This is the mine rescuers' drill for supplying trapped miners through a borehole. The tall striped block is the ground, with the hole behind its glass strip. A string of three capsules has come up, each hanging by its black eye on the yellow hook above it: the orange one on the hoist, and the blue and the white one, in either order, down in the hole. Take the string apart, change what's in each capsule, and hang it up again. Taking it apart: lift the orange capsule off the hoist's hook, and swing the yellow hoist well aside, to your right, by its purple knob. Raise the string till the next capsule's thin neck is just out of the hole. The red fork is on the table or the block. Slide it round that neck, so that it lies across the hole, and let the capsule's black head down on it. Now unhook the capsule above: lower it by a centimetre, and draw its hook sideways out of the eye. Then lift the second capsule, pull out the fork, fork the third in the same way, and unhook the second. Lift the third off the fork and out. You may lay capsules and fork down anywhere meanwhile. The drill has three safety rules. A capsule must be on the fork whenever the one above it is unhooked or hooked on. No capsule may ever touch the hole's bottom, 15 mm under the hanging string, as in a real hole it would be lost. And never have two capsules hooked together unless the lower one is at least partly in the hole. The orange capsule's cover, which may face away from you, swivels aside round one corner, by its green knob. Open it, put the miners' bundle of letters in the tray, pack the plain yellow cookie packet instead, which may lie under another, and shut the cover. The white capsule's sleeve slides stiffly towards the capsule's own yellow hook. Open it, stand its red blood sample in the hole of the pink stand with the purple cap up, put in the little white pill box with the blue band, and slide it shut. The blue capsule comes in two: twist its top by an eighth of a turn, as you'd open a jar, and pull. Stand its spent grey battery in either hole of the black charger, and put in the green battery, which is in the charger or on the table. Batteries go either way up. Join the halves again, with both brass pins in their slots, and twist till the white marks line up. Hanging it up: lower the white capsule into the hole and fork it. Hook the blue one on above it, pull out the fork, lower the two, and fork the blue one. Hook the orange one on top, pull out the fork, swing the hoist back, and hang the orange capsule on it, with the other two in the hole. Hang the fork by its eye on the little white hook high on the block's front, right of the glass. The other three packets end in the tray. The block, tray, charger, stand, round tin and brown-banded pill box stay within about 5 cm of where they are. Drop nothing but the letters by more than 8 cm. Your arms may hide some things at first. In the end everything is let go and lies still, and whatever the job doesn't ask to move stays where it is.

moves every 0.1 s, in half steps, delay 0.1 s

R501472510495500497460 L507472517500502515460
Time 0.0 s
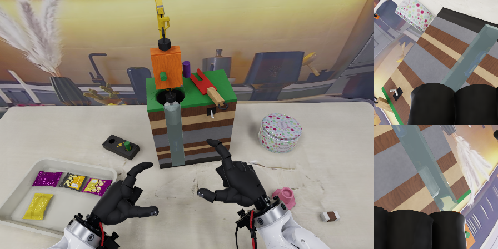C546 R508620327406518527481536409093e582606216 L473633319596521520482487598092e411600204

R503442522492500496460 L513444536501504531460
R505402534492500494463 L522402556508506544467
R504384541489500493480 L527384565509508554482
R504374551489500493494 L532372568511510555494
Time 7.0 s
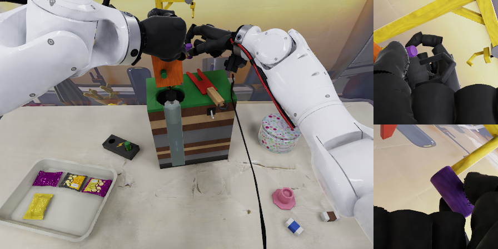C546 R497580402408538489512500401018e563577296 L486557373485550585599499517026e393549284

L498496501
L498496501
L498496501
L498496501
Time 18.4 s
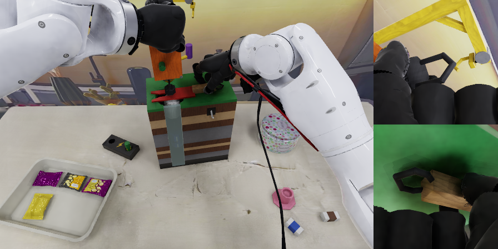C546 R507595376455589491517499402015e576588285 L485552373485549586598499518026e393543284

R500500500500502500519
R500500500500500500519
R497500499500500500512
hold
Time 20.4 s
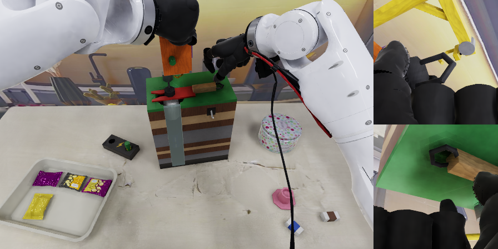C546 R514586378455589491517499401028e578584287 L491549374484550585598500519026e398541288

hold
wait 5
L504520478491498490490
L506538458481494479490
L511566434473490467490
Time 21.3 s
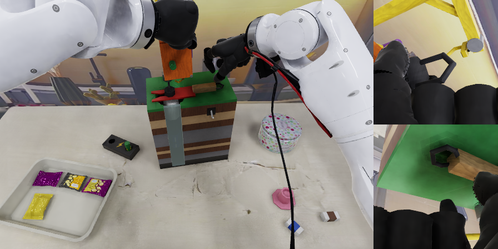C546 R515586378455589491516499401028e579584287 L491552371485555582598497521026e396542287

L512586419468488460490
L513600410464490459490
L512600410464488459490
L507604416464486459490
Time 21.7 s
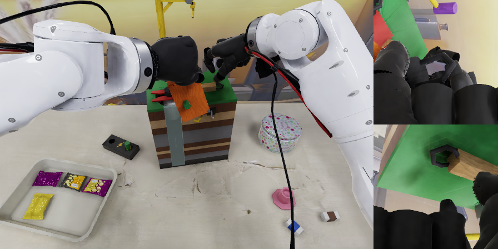C546 R515586378455589491516499401028e579584287 L493570355497575566591475533026e391553281

L506610418462484460490
L502616426461480462490e484566448
L499620429459478465490e488564447
L492622442458476467490
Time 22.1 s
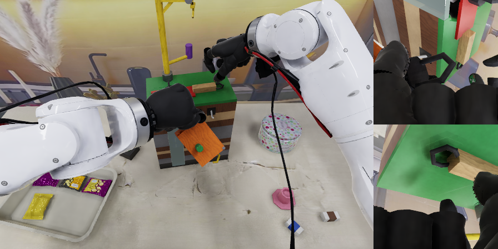C546 R515586378455589491516499401028e579584287 L494592340513589544576462553026e387564271

L488624449457474470490
L482630457456470472490
L478632465456468474490
R495504466505494494500 L475632472455468478490
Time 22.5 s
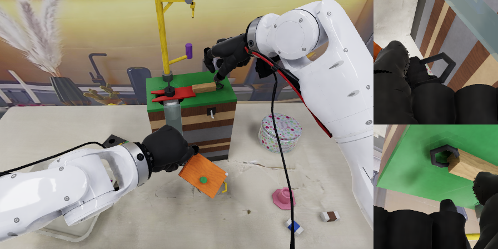C546 R515586378455589491516499401028e579584286 L491617331528594520554467578026e385573262

R493508431509490489500 L471634475455468478490e513548460
R486514397512486486500 L473630479457468478490e515550460
R484520375514482483500 L471628482458466480490
R481540372511488488500 L475606487465472484490
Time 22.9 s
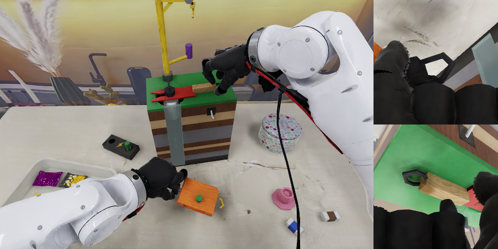C546 R514587363463593495524504403028e584588279 L486643326541591498530489595026e387582255

R479558379508496493500 L480586490473478488490
R478582391503506501500 L489558497486488494490
R479596402499512509500 L494542500495494497490
R481614412494518514500 L498534501
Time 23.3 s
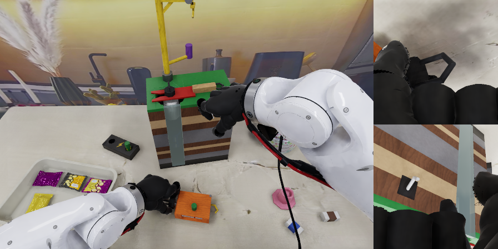C546 R511597343467594500524509403028e591595264 L482658324548587489517503598026e390587252

R482620422491522518500 L501534497
R482626428489524518500 L501520497
R483626432489526518500 L502508499
R483624434488526521500
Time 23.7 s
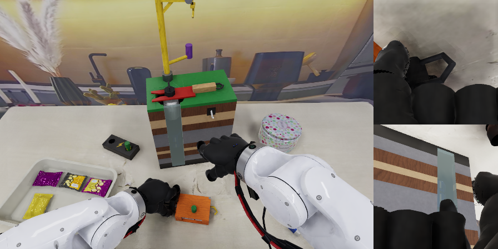C546 R508623328455589505504508400028e593602238 L482663324549586489516503599026e392589252

R485620438487526519500
R489592453490520514500
R491566465493512511500
R497532484497506505500 L499504498
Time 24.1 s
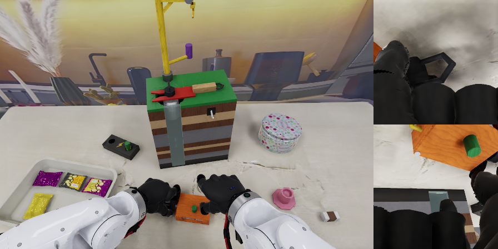C546 R506642319446584507489501401028e589604223 L482663324549586489516503599026e392589252

R499514490 L499502498
L499502496
L499502496
L499502498
L499502498
L499502496
L499502496
L499502498
L499502498
L499502496
L499502496
L499502498
R490514503 L499502498
R480528504 L499502496
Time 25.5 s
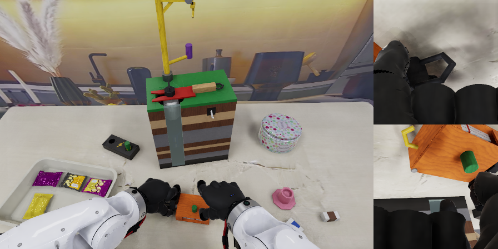C546 R505646317444583508486500401028e587604220 L483664324549586490516503599026e392589252

R476538503 L499502498
R477538505 L499502498
R478536505 L499502496
R480532504500496500500 L499502498
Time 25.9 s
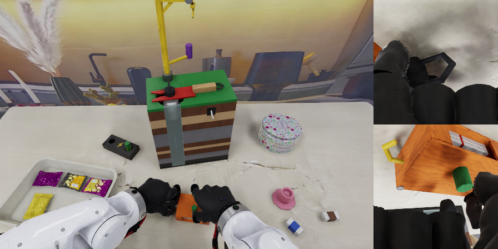C546 R500653318444583508486500401028e583606221 L483664324549586490516503599026e392589252

R489520504 L499502498
R497508503 L499502496
L499502498
L499502498
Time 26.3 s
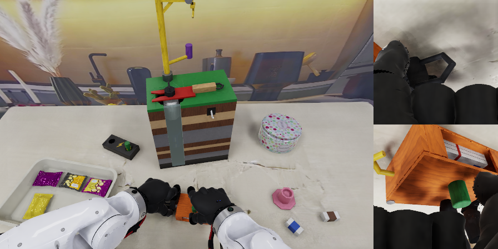C546 R498656318444583507487500401028e581607222 L483664324549586490516503599026e392589252

L499502496
L499502496
L499502498
hold
L499502498
L499502498
L499502498
L499502498
L499502498
R500500500500500500471
R500500500500500500471
R502500499499500498492
R502500499499500498492 L497502499
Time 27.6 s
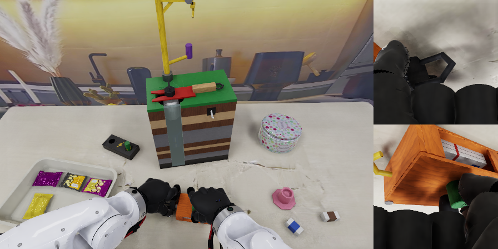C546 R498656318444583507488500401012e581608222 L483663324549586490516503599026e392589252

R502500499500502500492 L497502499
hold
hold
R508500493501488496492
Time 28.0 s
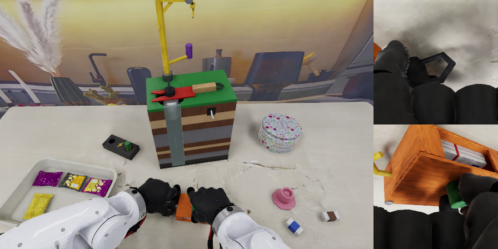C546 R498656318444583507487500401012e581608222 L483664324549586489516503599026e392589252

R516500484500474492492
R524500482498466488492
R528500483500466487492
R534500487502466487492
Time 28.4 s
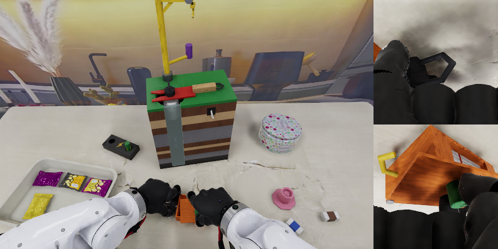C546 R500656315447585498503500400012e588605225 L483664324549586489516503599025e392589252

R536500489502466487492
R538502494504466486492
R537502499504466486492
R539502503506466486492
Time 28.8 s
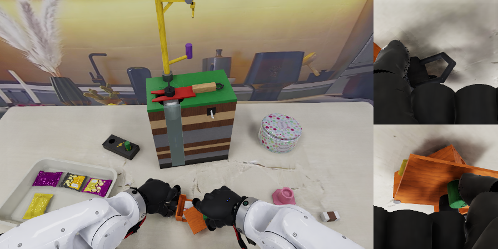C546 R506655311458589486532500405012e598598231 L483664324549586489516503599025e392589252

R542502506506466486492
R541502510507466487492
R540502515508466487492
R540502519508466487492
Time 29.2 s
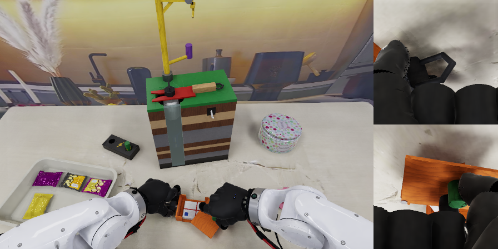C546 R512655311469593480556500417012e603594238 L483664324550586489516503599025e392589252

R541502523509466489492
R540502527509466489492
R539504530511468488492
R530502528510474491492
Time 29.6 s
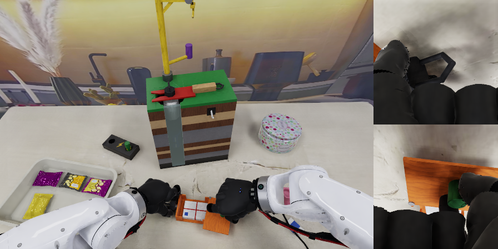C546 R518655313480595478575500433012e605591245 L483664324549586489516503599025e392589252

R525502526508480493492
R516502516505490496492
R509502510
R506500505
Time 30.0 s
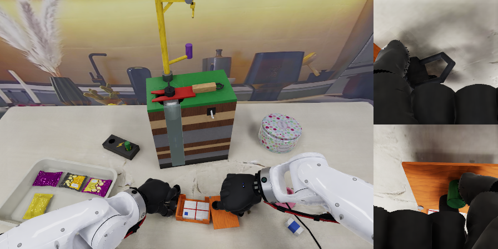C546 R522656317487597481584501446012e605590250 L482664324549586489516503599025e392589252

R506500505
R506500505
R506500505
R506502505
R506502505
R503500503
R503500503
R503500503
R503500501
R503502501
R503502501
R503500501
hold
R503502501
R503502501
R503500501499500498524 L492492500500502500514
R503500501499500498524 L482484502500500500508
R507474508502500499515 L497468503504498513505
R508446512e523468514 L531446505510500524500
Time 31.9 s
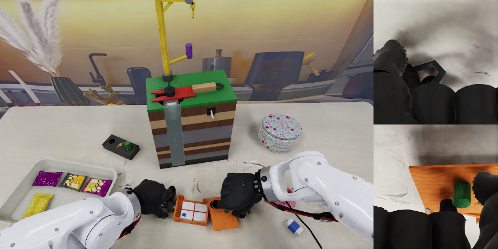C546 R522656317487597481584500445028e605590250 L479664323548587488516505599028e390587251

R504418526503508501500e528460514 L577444497513504534500
R498406532504516501500 L596456491516504543500
R489392539506524505500 L590466486511504534500
R489380543506528506500 L565474492509504522500
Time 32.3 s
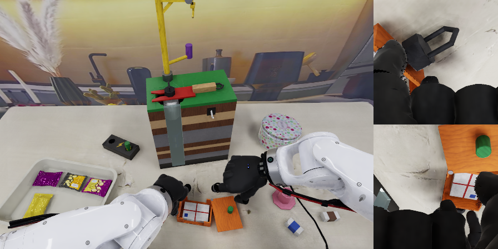C546 R522639322484597482578501438030e609583253 L488657322517598496513502599028e400591262

R488378548508528506500 L534484500506502511500
R486378548508528506500 L520488502
R485382557504530507500 L512488505e504508492
R483386566504532507500 L512486505e503508491
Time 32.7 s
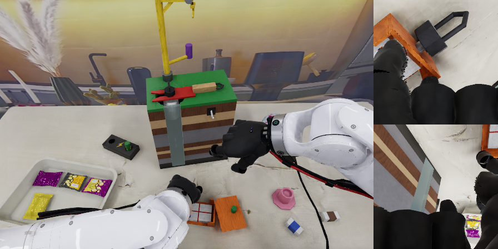C546 R520615332477597489562506422030e610580256 L493656321508600497513501599028e407593268

R479398580500532508500 L513488502
R478406589497532509500 L514488504503502495500
R479428607493532511500 L513488502503502495500
R478446616489532512500 L513488502
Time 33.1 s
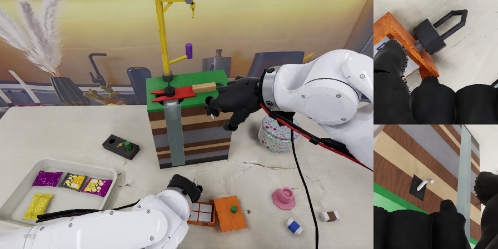C546 R517597347470595494544508410030e604581267 L493656322509600497513501599028e407594267

R482464615487530511500 L513488502
R483468612487528511500 L513488502
R487478586490520507500 L514488504
R491486559494514506500 L514488504
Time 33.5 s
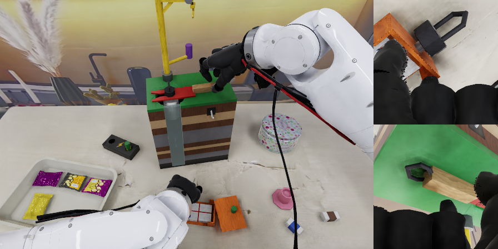C546 R512587372460592493522502402030e589579284 L493656321509600498513501599028e407594267

R496496528495508504500 L509490501
R499500509 L509490501
L509492501
L508492504
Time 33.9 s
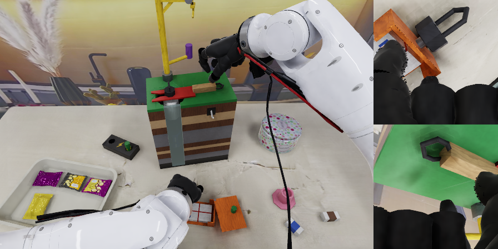C546 R512586378458590493517500401030e585577288 L493656321510600498514501599028e407594267

L508492504
L509492501
L509492501
L507494502
L507494502
L509492501
L507492502
L507494502
L507494502
L507492502502502499532
L507492502502502499532
L509494501501502497513
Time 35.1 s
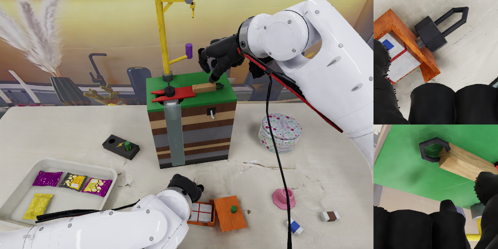C546 R511586377458590493517500401030e584577288 L493656321509600498514501599051e407594267

L509492503
L509492503
L507492502
L507492502
L520500498
L531510492
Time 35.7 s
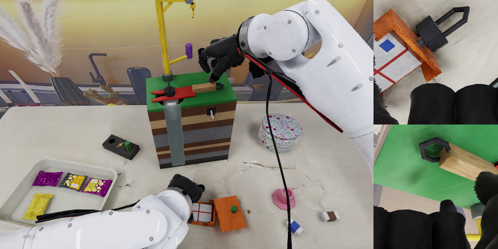C546 R511586377458590493517500401030e584577288 L494656321510600498514501599059e408594267

L531522490
L523530493
L516530497
L511528496
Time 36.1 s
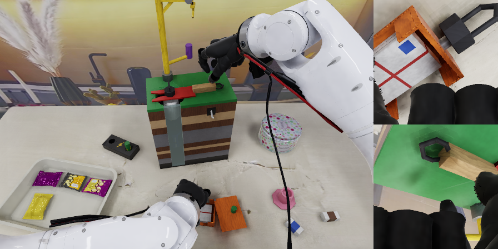C546 R511586377458590493517500401030e584577288 L498661320510599498514500599059e411596267

L508514500e508512487
L508502500e505510490
L508498498
L508498498
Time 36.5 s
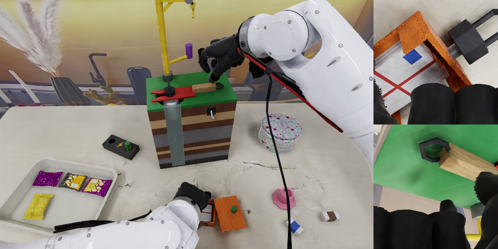C546 R511586377458590493517500401030e584577288 L498664320510599499514500599059e413598265

L506498498
L506498498
L508498498
L508498498
L506498498
L505498496
L508498498
L508498498
L506498498
L505498496500502500460
L507498496500502500460
L503500497500500500460
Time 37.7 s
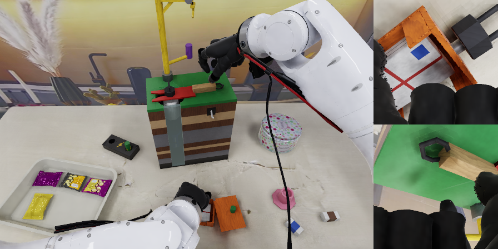C546 R511586377458590493517500401030e584577288 L499664320510599499514499599047e413598265

L503500497500500500460
L503500497500502500460
L503500497
L503500497
L503500497
L503500497
L503474497
L503448497
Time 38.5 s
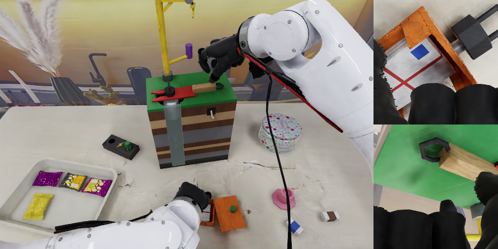C546 R511586377458590493517500401030e584577288 L499663320509600498515500599047e412598265

L486428509501498496490
L466426513502496493490
L425436515500492494490
L399444513499488490490
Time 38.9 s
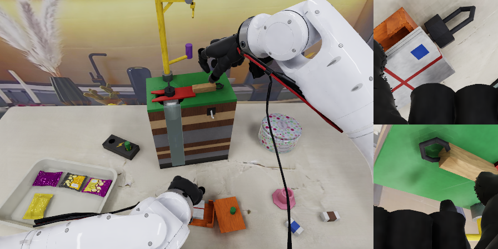C546 R511586377458590493517500401030e584577288 L492653319511599496513502599047e405593264

L383448516499486490490e408450435
L383450509500488492490e415444430
L382456510501490491490
L380462511502492493490
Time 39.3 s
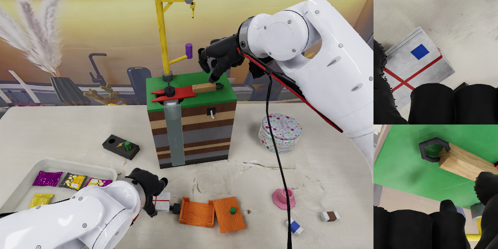C546 R511586377458590493517500401030e584577288 L467644320517598494505505600047e387581253

L375476510501498497490
L375486510
L372506507506506505490
L373520504508510506490
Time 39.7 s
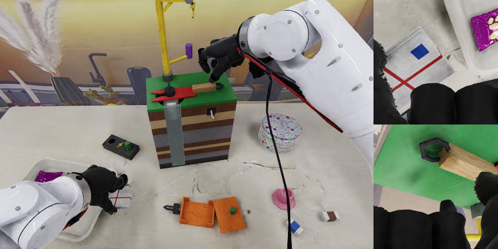C546 R511586377458590493517500401030e584577288 L442642320519598494505505600047e374562241

L376534499507514508490
L380542498506516511490
L406546496505514509490
L430544499504510507490
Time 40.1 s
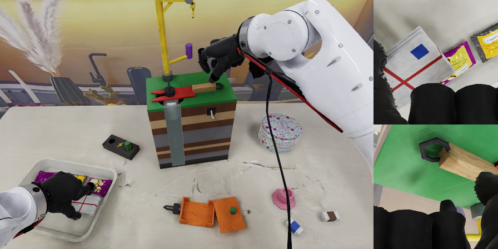C546 R511586377458590493517500401030e584577288 L418649320512599497516501599047e371550235

L462546499
L482548502
L499546503
L501542504
